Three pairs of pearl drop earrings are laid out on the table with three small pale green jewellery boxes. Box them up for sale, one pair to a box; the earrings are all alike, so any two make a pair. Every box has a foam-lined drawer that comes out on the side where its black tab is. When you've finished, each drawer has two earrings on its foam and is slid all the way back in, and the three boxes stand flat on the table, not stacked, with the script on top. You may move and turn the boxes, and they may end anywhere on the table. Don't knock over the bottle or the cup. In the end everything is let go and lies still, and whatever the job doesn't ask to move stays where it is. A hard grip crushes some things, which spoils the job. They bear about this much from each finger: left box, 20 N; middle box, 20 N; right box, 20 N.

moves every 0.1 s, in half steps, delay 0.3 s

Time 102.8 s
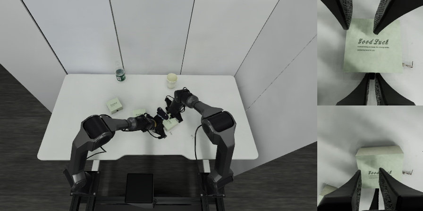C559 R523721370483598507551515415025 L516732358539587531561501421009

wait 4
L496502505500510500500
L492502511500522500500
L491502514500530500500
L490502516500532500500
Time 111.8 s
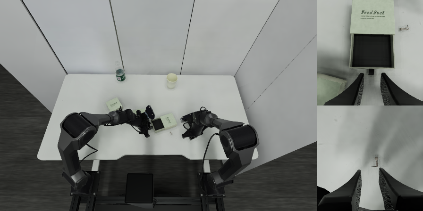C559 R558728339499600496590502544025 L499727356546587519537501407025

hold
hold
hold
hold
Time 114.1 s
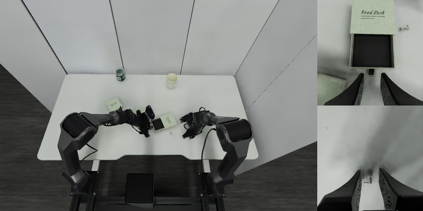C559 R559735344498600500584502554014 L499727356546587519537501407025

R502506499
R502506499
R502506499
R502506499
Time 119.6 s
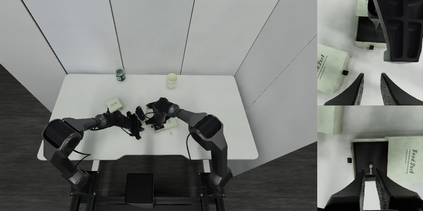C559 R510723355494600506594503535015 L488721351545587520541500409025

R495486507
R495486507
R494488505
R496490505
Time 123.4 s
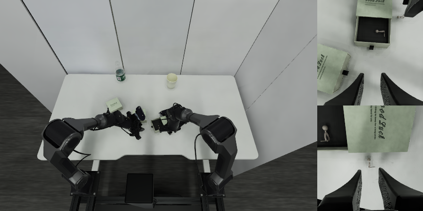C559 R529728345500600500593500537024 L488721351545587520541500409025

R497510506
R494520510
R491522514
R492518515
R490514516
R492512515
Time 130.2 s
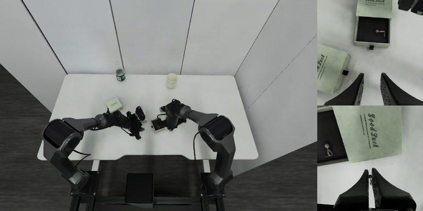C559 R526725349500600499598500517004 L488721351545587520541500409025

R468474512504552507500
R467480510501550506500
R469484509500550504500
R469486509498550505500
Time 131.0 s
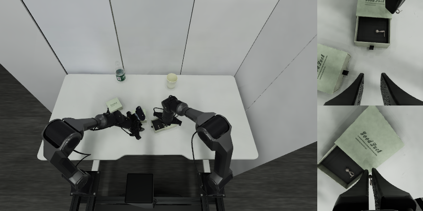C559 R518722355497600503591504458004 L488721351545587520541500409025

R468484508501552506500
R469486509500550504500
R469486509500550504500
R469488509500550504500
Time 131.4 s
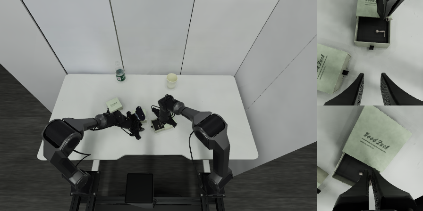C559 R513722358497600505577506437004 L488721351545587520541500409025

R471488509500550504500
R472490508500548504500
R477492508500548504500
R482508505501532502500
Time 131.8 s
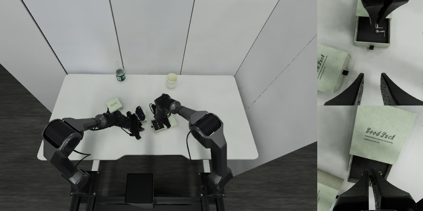C559 R508723361496600506553507416004 L488721351545587520541500409025

R488524502501516502500
R491526500
R494522501
R495510498
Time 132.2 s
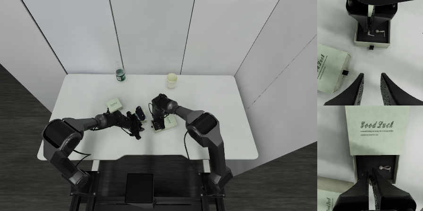C559 R505725362497600506535507406004 L488721351545587520541500409025

R496498497
R496492497502500499512
R496492497502498499512
R497492495500498500507
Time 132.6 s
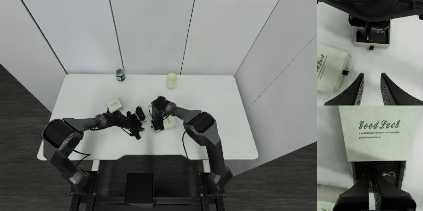C559 R505730363497600506534507406004 L488721351545587520541500409025

R498494492
R498494492
R500494491
R501494493
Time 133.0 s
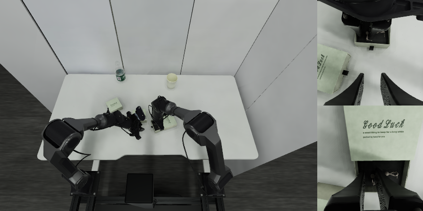C559 R504730364496600508534509406015 L488721351545587520541500409025

R500494496
R502482499
R501472502
R499450503
R497432506
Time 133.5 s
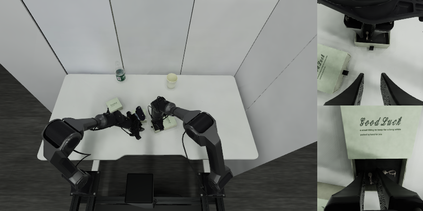C559 R504729362497600507535507407015 L488721351545587520541500409025

R493442508
R494462510
R495480507
R493486508
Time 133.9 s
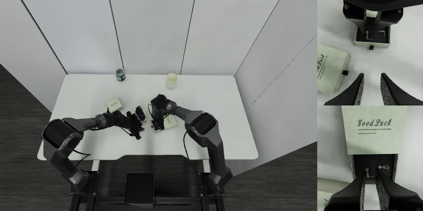C559 R505724361498600506535506406015 L488721351545587520541500409025

R494488510
R494486510
R495488507
R497492506
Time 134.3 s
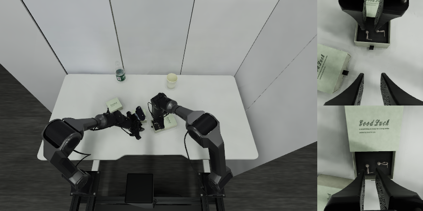C559 R505722362498600506535506406015 L488721351545587520541500409025

R497496504
hold
hold
hold
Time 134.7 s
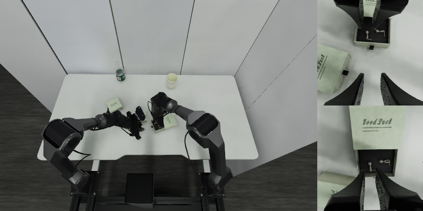C559 R504720362497600507535508407015 L488721351545587520541500409025

R522500511502494504510 L506506503
R542500521501486506510 L514510506500502500500
R562500529501480511505 L521514510500504500500
R566502531501480511500 L524516512
R559504526500480509500 L523516510500504500500
R549504520501484506500 L520514508
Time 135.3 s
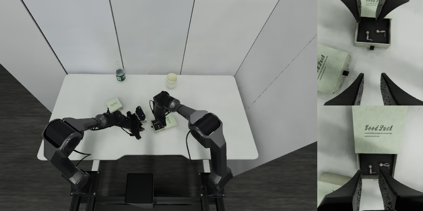C559 R509719364493600507540509409024 L488721352545587520541500409025

R535504511500488504500 L516512505500504500500
R530504509500490504500 L516510505
R524504508500490504500 L516510505
R524506508500492504500 L513510504
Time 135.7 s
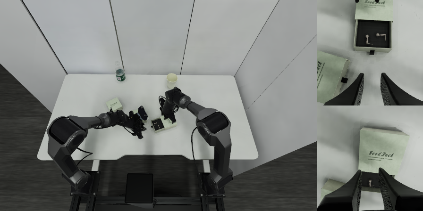C559 R517718368488599506547511413024 L491723353545587520540500408025

R522506507501494502500 L513510504500504500500
R521506505501494502500 L513510504
R521506505501494502500 L513508504
R522504507499494503500 L513508502
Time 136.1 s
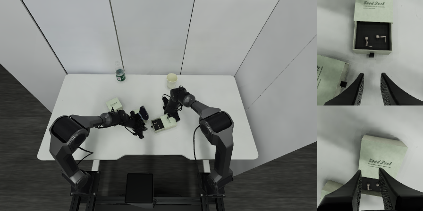C559 R520718369485599505550512415024 L492724353546587519539500408025

R516506505 L510508502
R510506502 L509508500
R505506497 L507506501
R505506497 L507506501
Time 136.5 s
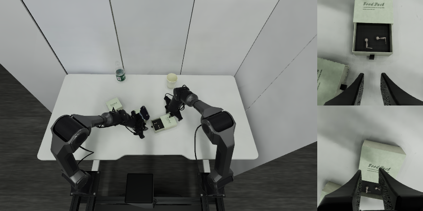C559 R523718371483598505553514416024 L493725354546587519538500407025

R505506497 L507506501
R505506497 L507506501
R503506496 L505504502
R501504497 L503502501
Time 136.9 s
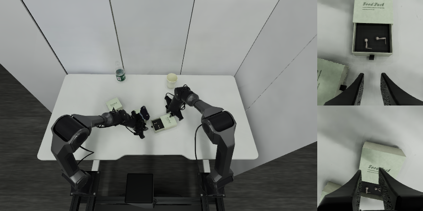C559 R523718371483598505553514417024 L493725354546587519538500407025

hold
hold
hold
R501514502 L508510503500500500506
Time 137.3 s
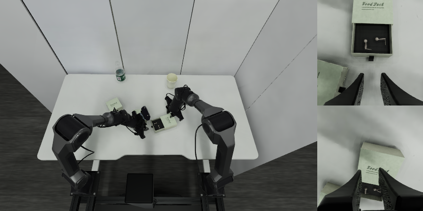C559 R524719370483598505553513416024 L493725354546587519537500407025

R503528505 L513518504500498500506
R503536505 L519528506
R503540505 L520530508500496500500
R504542495 L521526510
R505542488 L520520508
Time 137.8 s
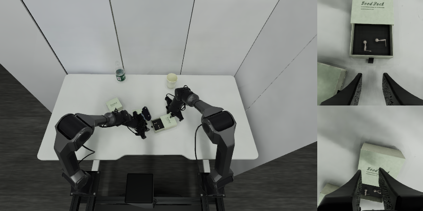C559 R524720371483598505553514417024 L495727354546587519538500407030

R503532489 L518510509
R502522495 L515506508
R502522495 L527500513
R502522495 L540498515
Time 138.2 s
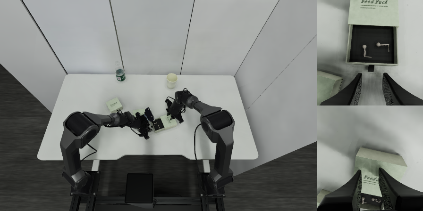C559 R524725370483598506553514417024 L498732355545587519539500408030

R502522495 L549498520
R502522495 L551496521
R502522495 L550498519
R502522495 L548498518
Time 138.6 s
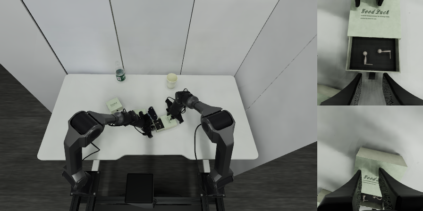C559 R524725370482598506553515417024 L505732358546587520539501408030

R503522494 L540498513
R502520495 L534500509
R502522495 L522500502
R501522493 L513498500
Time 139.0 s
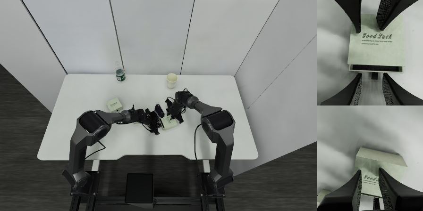C559 R524725370482598506553515417024 L513732363546586521539502408030

R503522492 L511496499
R502522490 L509494500
R498512496 L497492495
R496504502 L485488488
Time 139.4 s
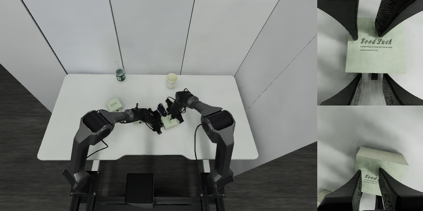C559 R525725371482598507553515417024 L514733363545587519539500408030

R497488504 L474480484
R497474506 L465472484
R497466504 L466458491
R499464503 L469450496
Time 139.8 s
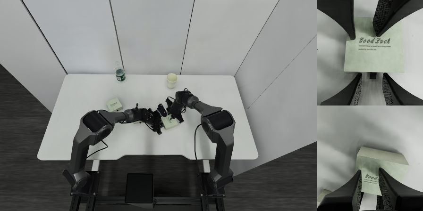C559 R524725371482598507553515417024 L514732362545587519539500408030

R499472503 L474462498
R500480504 L478480496
R500486504 L481496494
R502490504 L482500496
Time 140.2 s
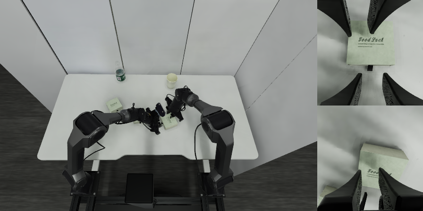C559 R524721371482598504553513416024 L512725361546586520538501408030

R502490504 L482498496
R500490504 L482498496
R500490504 L487498498
R499494503 L491500500
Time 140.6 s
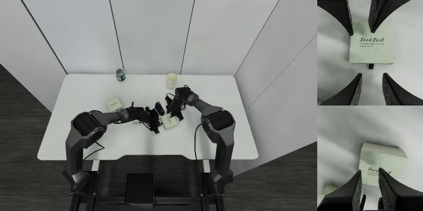C559 R524720371482598504553513416024 L511725360546587520538501408030

L496500500
hold
hold
hold
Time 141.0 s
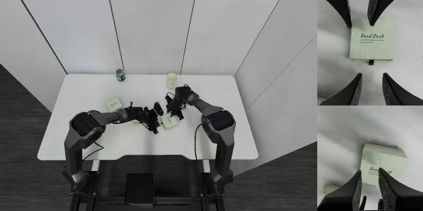C559 R524719372483598505553514416024 L509724360545587519539500408030

R507492487 L491492491
R514484475 L481484481
R523476457500500500540 L468474469500500500540
R527476448500500500540 L462470466500500500540
R522484459500500500540 L471478475500500500540
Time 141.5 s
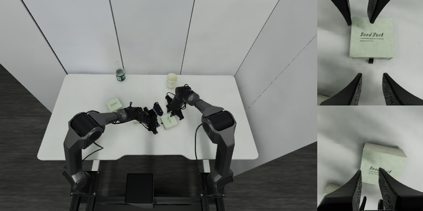C559 R524717371482598506553515416024 L508723359545587519539500408030

R518486466500500500540 L475480477500500500535
R518488470497500499529 L477484478500500500522
R518490470497500499512 L477484478500500500507
R517492473 L480486483
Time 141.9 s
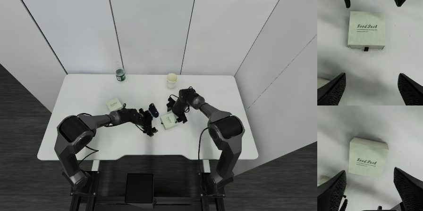C559 R527713364482598506553515417087 L503719354545587519539500408092

R516498478 L487490489
R513500482 L489494492
R513500482 L489494492
R513500482 L488494490
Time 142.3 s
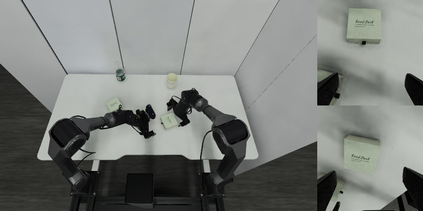C559 R529710361482598507553516416099 L499716351546587519539500408099

R515498481 L488492490
R515498481 L490492489
R512500485 L492494493
R510504488 L495498496
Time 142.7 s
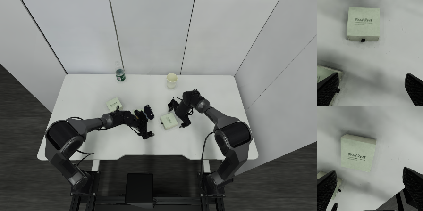C559 R530708359482598507553516416099 L498715349546587519539500408099

R507508492
R505508493
R506508495
R506508495
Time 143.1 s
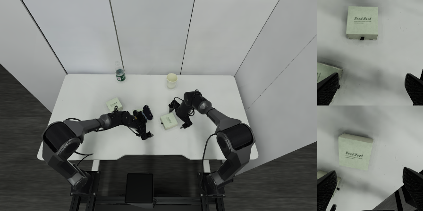C559 R531707357482598507552516416099 L497714348546587519539500408099

R504506495
R504504498
hold
hold
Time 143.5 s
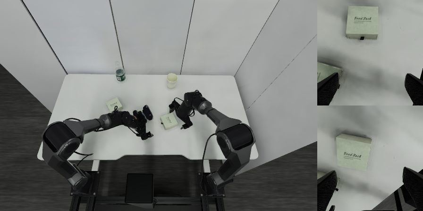C559 R532708357482598506553515416099 L497714348546587519539500408099

hold
hold
hold
hold
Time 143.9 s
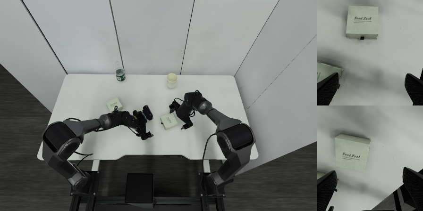C559 R532708357482598506553514416099 L497714348546587519539500408099

hold
hold
hold
hold
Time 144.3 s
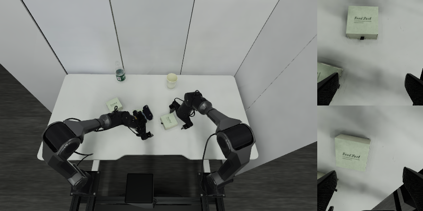C559 R532708357482598506553514416099 L497714348546587519539500408099

hold
hold
hold
hold
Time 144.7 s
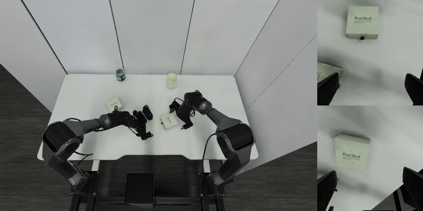C559 R532708357482598506553514416099 L497714348546587519539500408099

done
